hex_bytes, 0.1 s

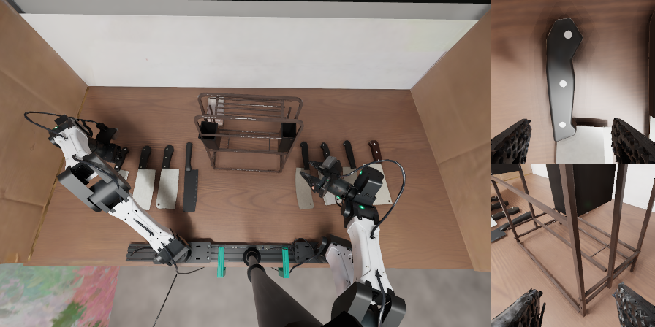R 219 700 269, -73 26 64, 66 2 75, 45. L -513 827 364, 4 99 15, 99 -1 -15, 56. Camera 895, 1 93 38, 100 -1 0

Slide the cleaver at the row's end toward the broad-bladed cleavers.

8008008008008008008088047F9801800800800634
